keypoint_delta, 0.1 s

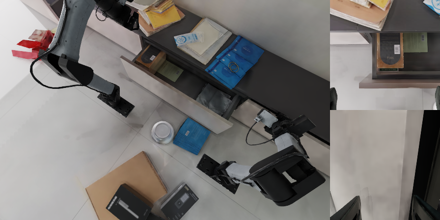R 554 745 196, 40 73 56, 41 -69 60, 51. L -158 498 561, 27 88 39, 83 0 -56, 98. Camera 959, 0 95 31, 100 0 0

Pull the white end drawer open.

R510511513502498503500504497 L500500500
